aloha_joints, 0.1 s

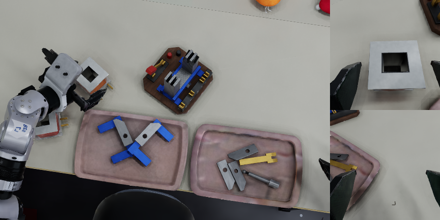R joints -4 -65 -31 19 30 25 76, 258 -322 94, 62 58 -53, 61 -78 -13, 82. L joints -29 45 0 -6 -24 49 -33, 348 179 45, 65 -47 -60, -57 -82 1, 82. Camera 84 -18 916, 24 3 -97, 14 -99 0
[-0.499, 0.787, -0.009, -0.104, -0.423, 0.847, -0.581, 1.00, -0.063, -1.129, -0.537, 0.327, 0.520, 0.435, 1.324, 1.00]

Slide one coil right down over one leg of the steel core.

[-0.506, 0.782, -0.018, -0.091, -0.414, 0.836, -0.576, 0.95, -0.063, -1.129, -0.537, 0.327, 0.520, 0.435, 1.324, 1.00]
